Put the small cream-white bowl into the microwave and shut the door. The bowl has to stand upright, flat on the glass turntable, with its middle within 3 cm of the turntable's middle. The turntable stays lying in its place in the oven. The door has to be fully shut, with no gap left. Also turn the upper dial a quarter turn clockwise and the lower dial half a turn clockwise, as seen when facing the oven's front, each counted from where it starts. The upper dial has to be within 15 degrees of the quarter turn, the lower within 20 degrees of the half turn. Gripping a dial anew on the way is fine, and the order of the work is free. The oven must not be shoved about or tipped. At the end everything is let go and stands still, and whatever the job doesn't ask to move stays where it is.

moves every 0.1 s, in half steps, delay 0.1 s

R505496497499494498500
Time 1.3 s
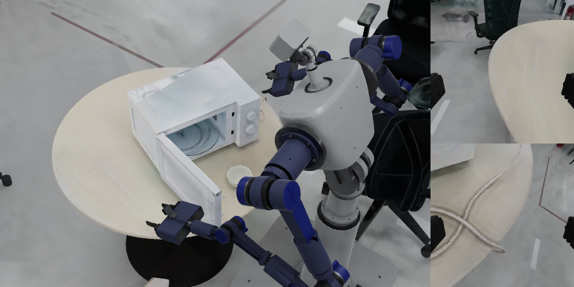C546 R552924743435561545525461589082e680908692 L444910554422532553556499583082e575897469

R509492496496488498500 L497500495
R522482483491478494500 L497500495
R533474470487468487500 L496500498
R543466449485468474500 L496498498
R548460429481470465500 L498498497
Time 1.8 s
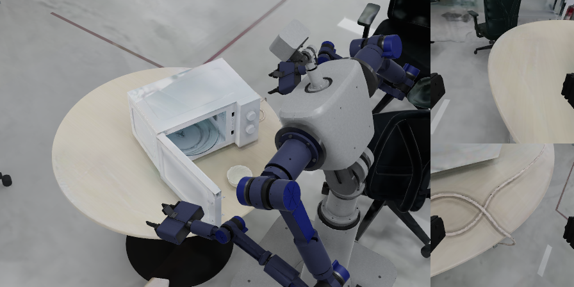C546 R558920736434570525504469595082e685900708 L444910554422532553556499583082e575897469

R539460411482482459500
R531464399485492457500
R514470389490500463500
R502478378490508468500
R485486368492510481500
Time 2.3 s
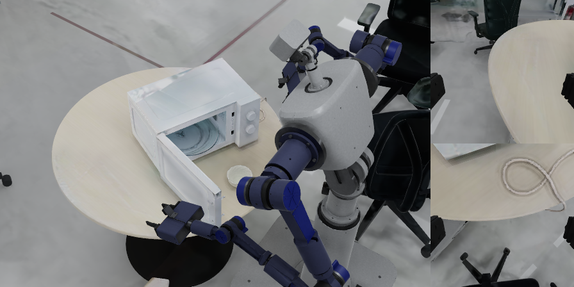C546 R568913707464593506487488598082e659897727 L444910554422532553556499583082e575897469

R472494362494512492500e354536435
R462506362497512502500e394526432
R455514369501512512500
R450522372502510521500
R444528378503508529500
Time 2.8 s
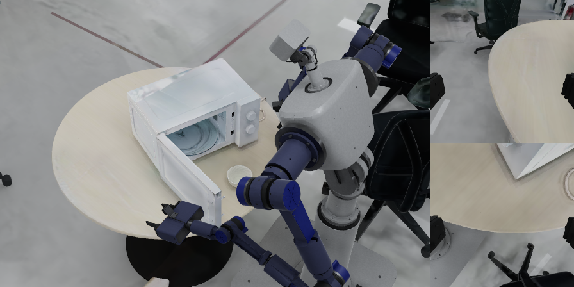C546 R559914671465593507499492600082e629908708 L444910554422532553556499583082e575897469

R441532385505506535500e514520439
R440534393507506539500e524516450
R438534402508502543500
R440536405508500548500
R447534418509498545500
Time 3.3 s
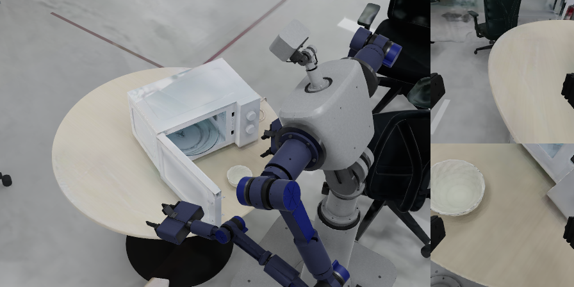C546 R542923641434573514509489599082e633913691 L444910554422532553556499583082e575897469

R450532430508498540500
R460526448507498532500e520506472
R469520461505498525500e518504476
R480514477502498518500
R488508486502498511500
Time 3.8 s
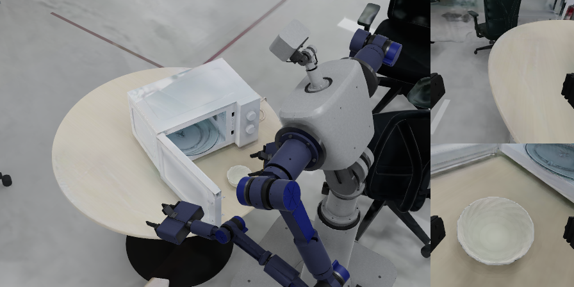C546 R531930625414548517512487598082e639915684 L444910554422532553556499583082e575897469

R494506495
hold
R498502504
R498502504
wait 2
R488508493501500502460
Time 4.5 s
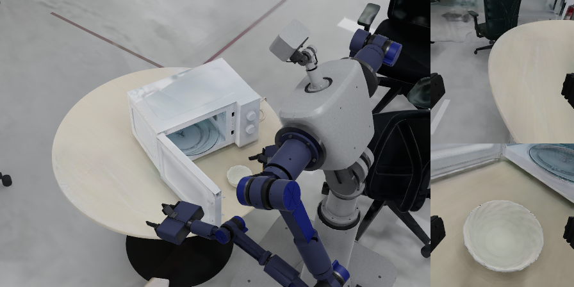C546 R529930624412545517512487598082e639915683 L444910554422532553556499583082e575897469

R478516486502500503460
R459532475502500506462
R443548466501500509479
R450550473503500508491
R459548482
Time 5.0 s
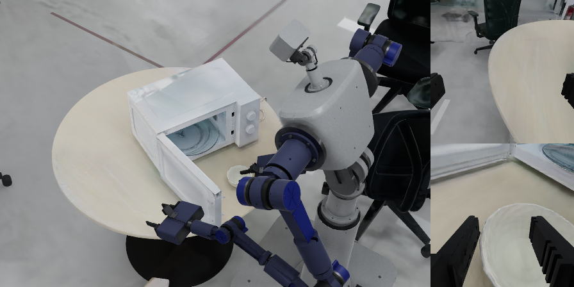C546 R520939618410540517513487598033e634915678 L444910554422532553556499583082e575897469

R474534491
R487518499e502500489
R494510502501500502469e507502493
R500504500501500502469
R500502500500500500483
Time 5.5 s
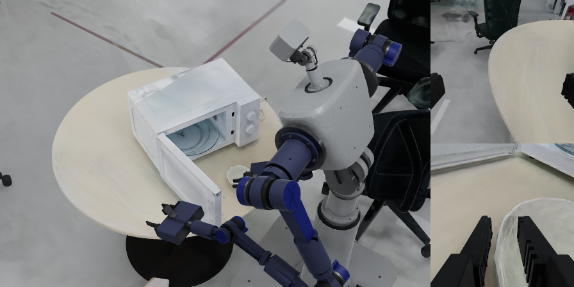C546 R515945617409538518513486598012e632915674 L444910554422532553556499583082e575897469

R500502500500500500494
R500500500500500500494
R500500500500500500495
hold
R497488502
R492474506500502500495
R468452514500510500495
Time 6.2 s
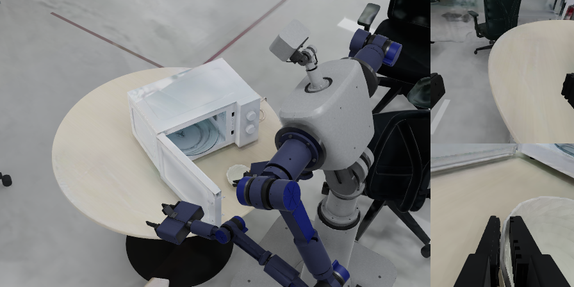C546 R515944617409538518513486598006e631915673 L444910554422532553556499583082e575897469

R446436524500518500495
R423440536498526501495
R405450545498530501495
R408462543500528500495
R418472539500526500495e437472436
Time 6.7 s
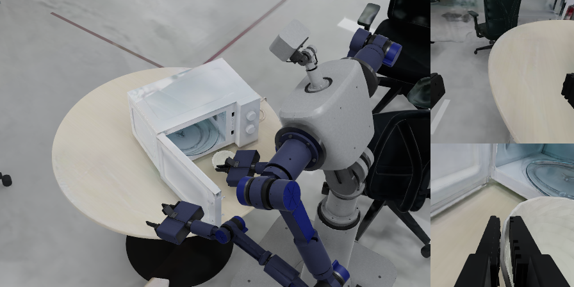C546 R496930626415539536534486593006e619912662 L444910554422532553556499583082e575897469

R443484527498518501495e459478453
R466492514498510501495
R486496507
R497496502
hold
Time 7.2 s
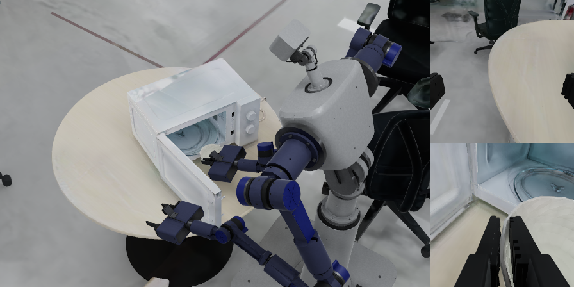C546 R485928631420539546545486588006e609908654 L444910554422532553556499583082e575897469

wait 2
R494502509500502500495
R489502520500504500495
R476502543502508499495
R464502561502512499495
R456502574500514500495
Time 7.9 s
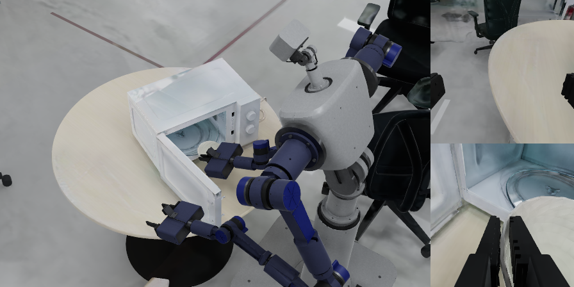C546 R481928638423539550549486586006e606907655 L444910554422532553556499583082e575897469

R451502581500514500495
R451500584500512500495
R450500587500510500495
R455500579500508500495
R459500571
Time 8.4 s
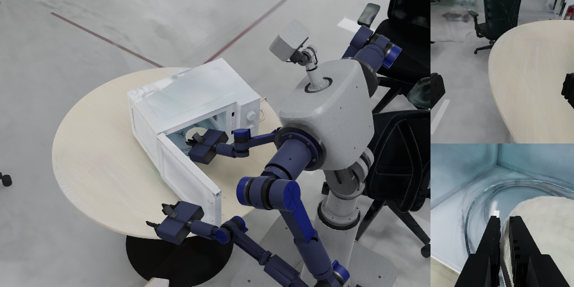C546 R468928660429539558558486580006e597903659 L444910554422532553556499583082e575897469

R465502562
R471504553
R478510539e488494508
R483516528e491494501
R491514516
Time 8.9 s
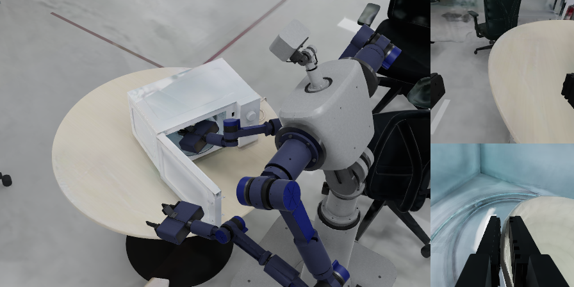C546 R460930674429539559559486580006e592901665 L444910554422532553556499583082e575897469

R496510508
R498506504
hold
hold
hold
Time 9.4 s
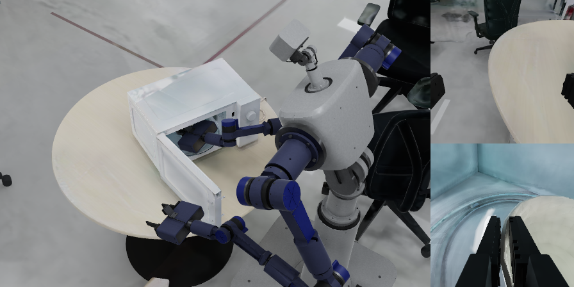C546 R459931676429538559559486580006e591901665 L444910554422532553556499583082e575897469

R500500500500502500531
R500500500500502500531
R507494496500500500520
R510486490
R524480479
R538474467
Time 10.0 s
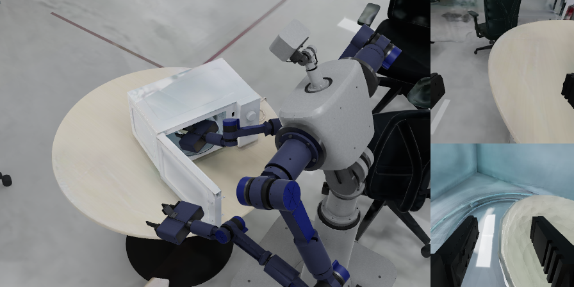C546 R461930674429539559559486579035e593902664 L444910554422532553556499583082e575897469

R562478448503502501500
R579482434504502499500
R597488429517500493500
R609490429530500487500
R608494446550496474500
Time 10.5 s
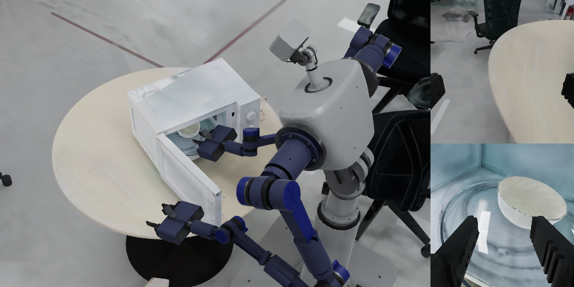C546 R482925659431535564559476577035e605907659 L444910554422532553556499583082e575897469

R606500467565492461500
R600502480570492450525
R595506491574494442525e542512494
R592506500574496438512e541512496
R592508508573498433500
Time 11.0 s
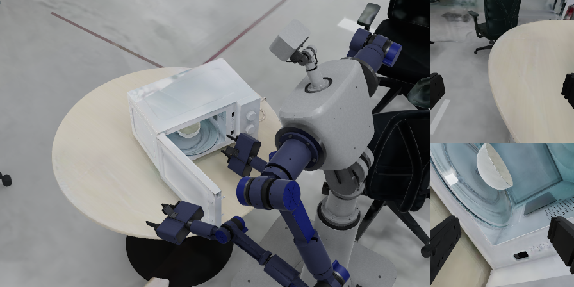C546 R509925653439519577526414543060e617911657 L444910554422532553556499583082e575897469

R588508520571500430500
R585508529568502430500
R572508535560504435500
R563508539552506441500
R549504537539504454500
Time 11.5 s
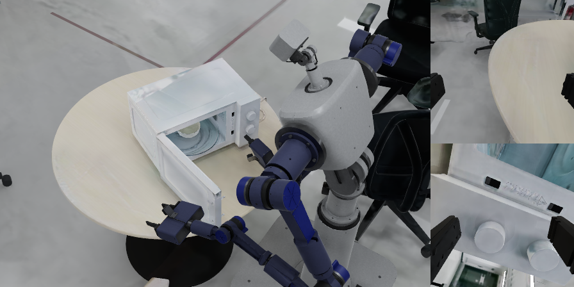C546 R532927660447505585461410481060e626914663 L444910554422532553556499583082e575897469

R539504532529504464500
R523502523520504477500
R512500514511502488500
R506500505505500494500
hold
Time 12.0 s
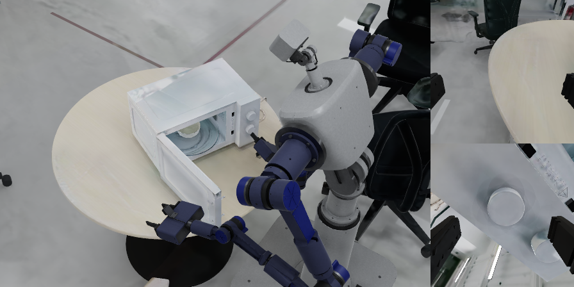C546 R539929666450501586439429465060e631915668 L444910554422532553556499583082e575897469

hold
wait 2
R490498514
R482496527498502501500
R477496537
R474498544
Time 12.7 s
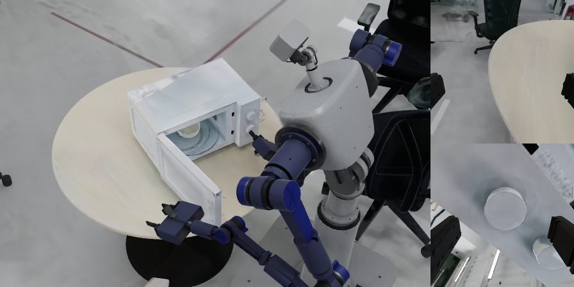C546 R537928670450500587439429465060e630915670 L444910554422532553556499583082e575897469

R481498532
R489498520
R494498509500502500460
R498500504500502500460
R500500500500500500460
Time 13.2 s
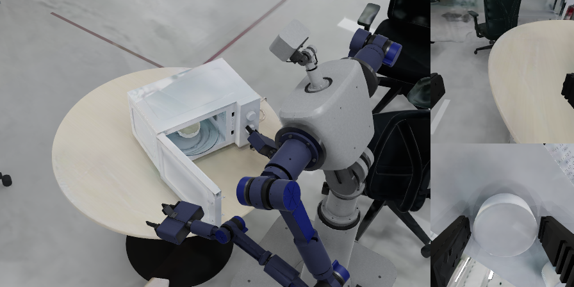C546 R533928676451501587439429466042e629915674 L444910554422532553556499583082e575897469

R500500500500500500463
R500500500500500500463
R500500500500500500463
R500500500491500518490
R500500500480500535490
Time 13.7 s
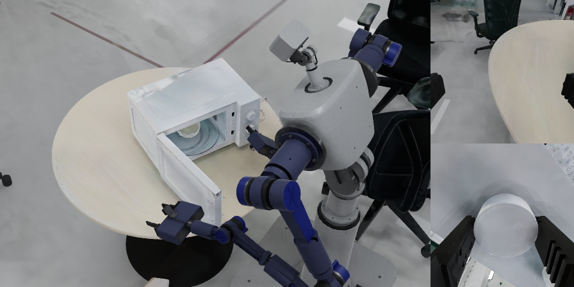C546 R534928676451501587441426467038e629915674 L444910554422532553556499583082e575897469

R500500500466500560490
R500500500452500583490
R500500500450500587490
R500500500451500589490
R500500500451500589490
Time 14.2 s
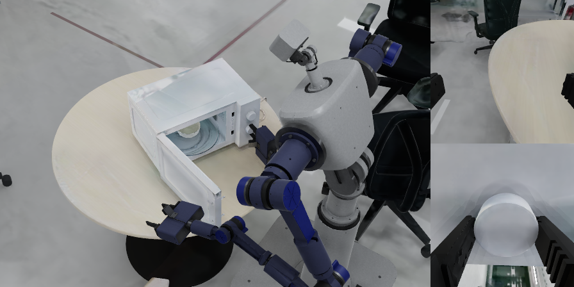C546 R534928676451501587506400505038e630915673 L444910554422532553556499583082e575897469

R500500500450500587490
R500500500450500587490
R500500500452500586490
R500498500452500586490
R500498500450500587490e511502488
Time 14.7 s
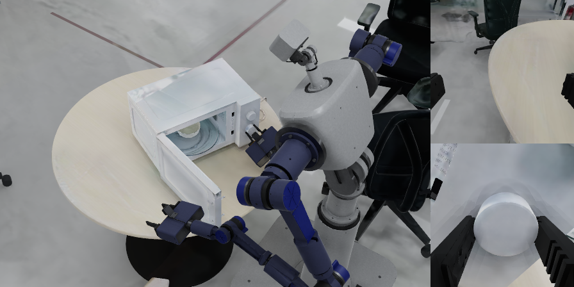C546 R533929676450501587576453544038e631915672 L444910554422532553556499583082e575897469

R500500500450500587490e511502488
R501500502450502587490
R501498502452502586490
R500498500454500585490
R501500502467500559490
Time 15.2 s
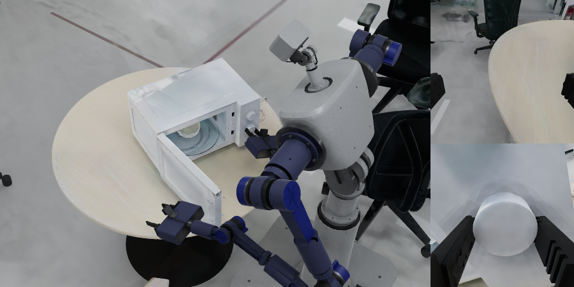C546 R533929676450502587576549543038e633915671 L444910554422532553556499583082e575897469

R501498502480502535490
R500498500491502518525
R503500501499500503525
R501500502500500500519
hold
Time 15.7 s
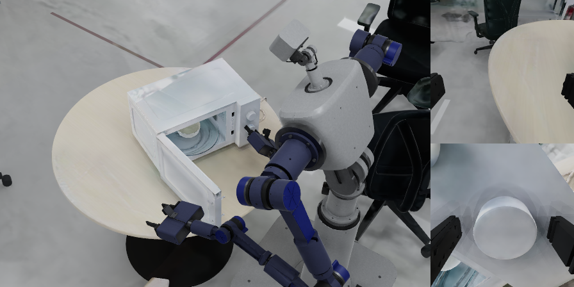C546 R533928676451501587561571534060e633915670 L444910554422532553556499583082e575897469

hold
hold
R504498492507500488500 L503502505500506500500
R509496484515500475500 L507504510500512500500
R513484479529500447500 L513508523500526500500
R515470475542500423500 L521514534500540500500
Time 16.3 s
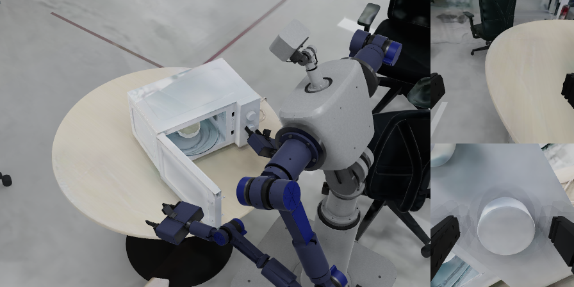C546 R534927674451501587573556540061e633915669 L445910556425532559562499579082e568895461

R511458480548498417500 L526518543498552501500
R507450488550498413500 L531520549498562501500
R500446500549500416500 L532520551498564501500
R495446511548500417500 L531520549498564501500
R491458518537500434500 L528518544499558503500
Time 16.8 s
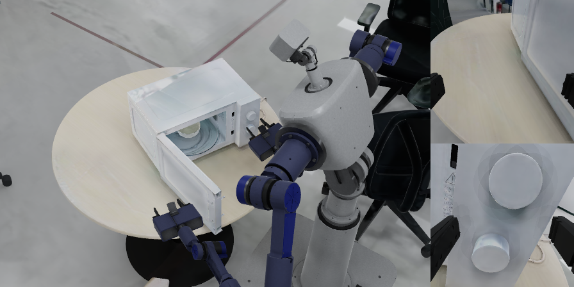C546 R536914671450501587580463546061e634915668 L454915569466531589593498536082e523876431

R487472523528500452500e501500504 L520514537498552504500
R487484521519500470500e502500503 L514508532499542503500
R492494517509500484500 L502502525501532504500
R495498511503500493460 L502500518501520504500
R497500502500500500460 L499496513501512504500
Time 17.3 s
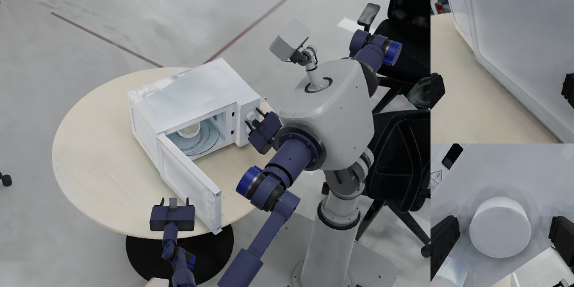C546 R534909676450500587561430536055e634915670 L461919578504531595600499497082e483857434

R500500500500500500460 L499498506
R501498502500502500463
R501500502500502500463
R503500501500500500463
hold
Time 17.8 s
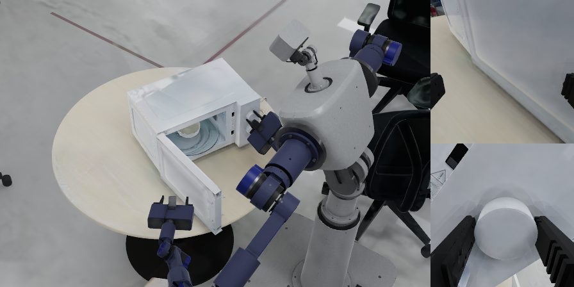C546 R533909676450501586561429536038e634915671 L461919579507531595600500493082e480857436

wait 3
R500500500489502520490 L505500504
R500500500480502538490 L510500508
R500498500465500562490 L516500513
R501500502451500584490 L524500518
R501500502449500588490 L528500517
R500500500449500588490 L527500515
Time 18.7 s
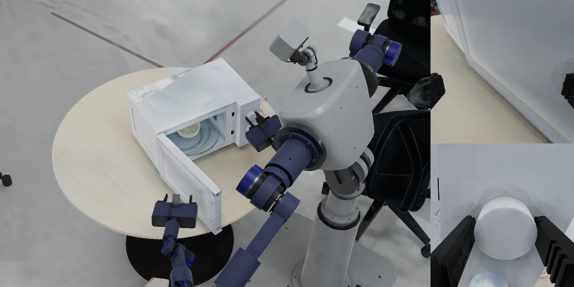C546 R533909676450501586586488550038e634915671 L465920582507531595600500493082e481859437

R500500500450502587490 L532500515
R500498500452502586490 L535500515
R501500502464500561490 L540502519501498497500
R501500502479500536490 L543500524
R500500500491500518528 L548500528
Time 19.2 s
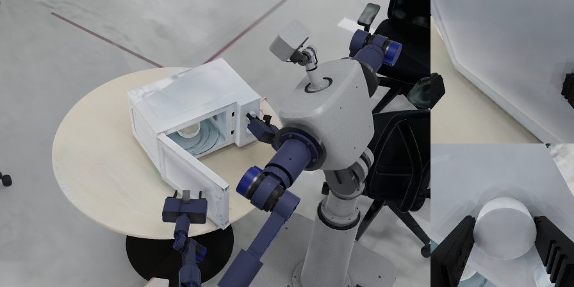C546 R533909676450502586565567537038e634915671 L474920587506531595600499494082e484865438

R500500500498500504528 L551500533
R502500496500500500522e507500488 L554500543
R503500491500500500505e507500486 L556500551500498500500
R512500482 L555500557
R518500476 L554500562
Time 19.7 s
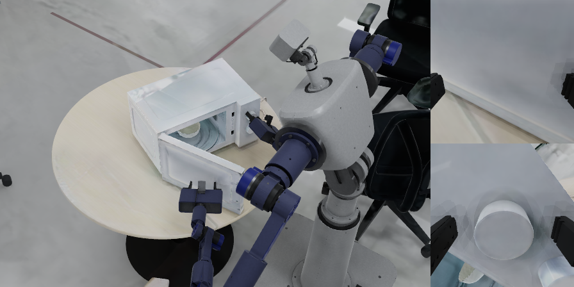C546 R534909675450501587561571535065e635916670 L487919598505532595600500495082e490877444

R531502474 L549498568502498499500
R542500476 L542496573
R554500490 L536496575
R561500505 L530498576500498500500
R546502510 L527498579
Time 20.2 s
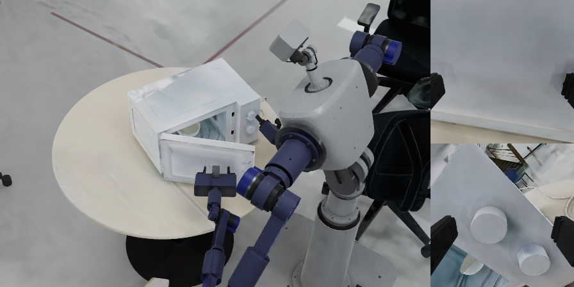C546 R545908671450501587561571534065e641916669 L499919617504531595600499496082e494894459

R527502511 L523496581501498502500
R513500505 L518494580
L517496578502498499500
L508496569
L504496560500498500500
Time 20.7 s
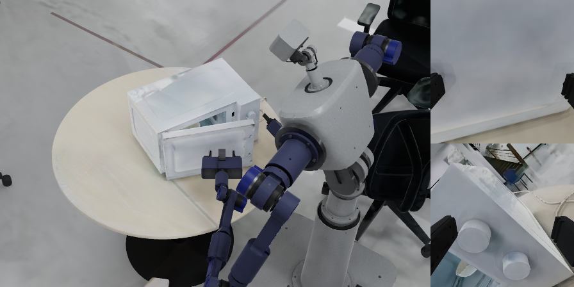C546 R551908672450501587561571535065e646916672 L504919637502531595600499498082e497905480

L501498548
L500498539
L498498526
L500498514
L499500506
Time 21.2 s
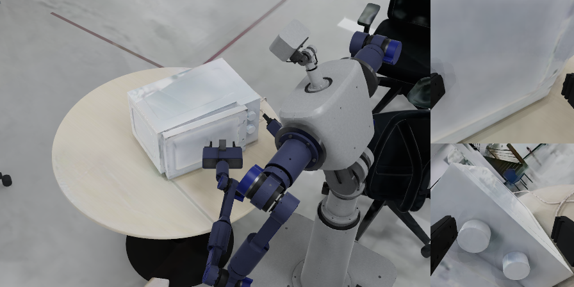C546 R551908672450501587561571535065e646916672 L504919648501531595600500499082e497908491

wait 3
L499498503
L497500507
L497500507
L497500507
L497500507
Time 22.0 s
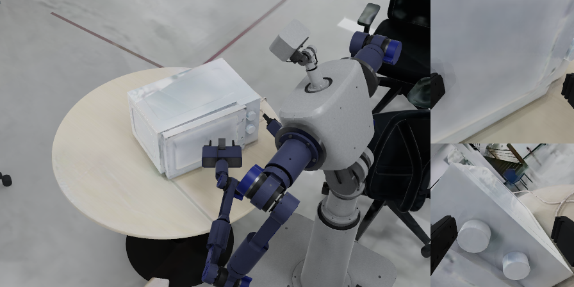C546 R551908672450501587561571535065e646916672 L503919649501531595600500499082e497908492

L498500504
hold
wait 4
L500496486
L499494470
L497492446
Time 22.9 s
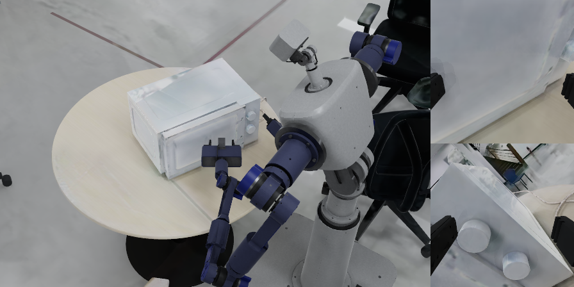C546 R551908672450501587561571535065e646916672 L503919648502531595600500498082e496908491

L498490429
L499494445
L499498467
L499500484
L499502496
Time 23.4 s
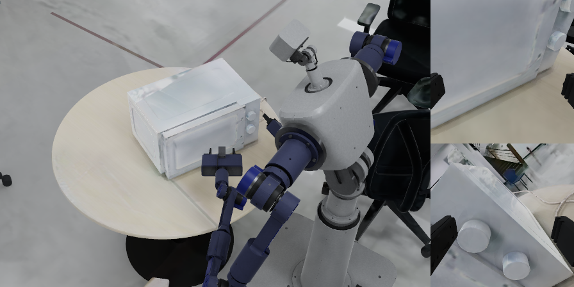C546 R551908672450501587561571535065e646916672 L504917636502531595600499498082e497905479

hold
hold
hold
hold
hold
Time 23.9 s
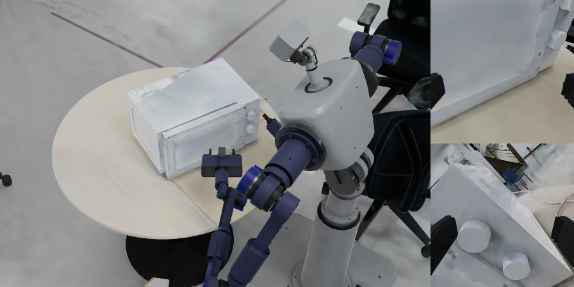C546 R551908672450501587561571535065e646916672 L503917635502531595600499498082e497905479

hold
hold
hold
hold
hold
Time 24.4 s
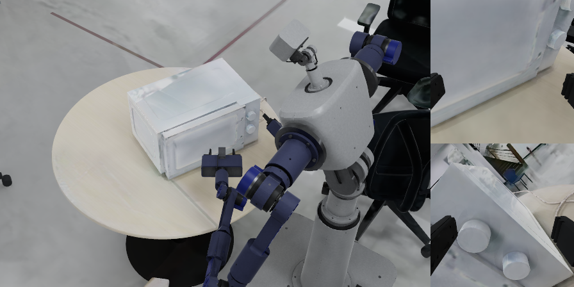C546 R551908672450501587561571535065e646916672 L503917635502531595600499498082e497905479

hold
hold
hold
hold
hold
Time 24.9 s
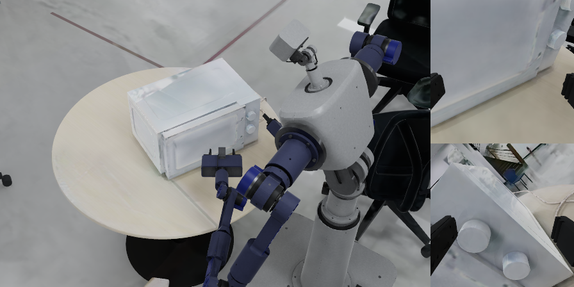C546 R551908672450501587561571535065e646916672 L503917635502531595600499498082e497905479

done
